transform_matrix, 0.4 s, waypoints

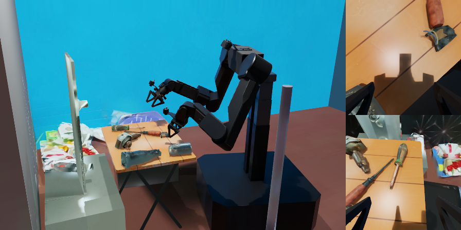R 485 -269 149, 74 22 -64, 28 -96 0, 99. L 378 40 77, 35 -27 -90, -50 -86 7, 88. Camera 591 1778 817, -11 -93 -34, -99 12 0
right matrix: 0.613 0.280 0.739 0.485 0.177 -0.960 0.217 -0.269 0.770 -0.002 -0.638 0.149; gripper: 0.099
left matrix: 0.792 -0.498 0.352 0.378 -0.423 -0.865 -0.271 0.040 0.440 0.066 -0.896 0.077; gripper: 0.088

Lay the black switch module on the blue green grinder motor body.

right matrix: 0.613 0.280 0.739 0.485 0.177 -0.960 0.217 -0.269 0.770 -0.003 -0.638 0.149
left matrix: 0.624 -0.734 0.268 0.397 -0.660 -0.678 -0.323 -0.008 0.419 0.024 -0.908 0.086; gripper: 0.089
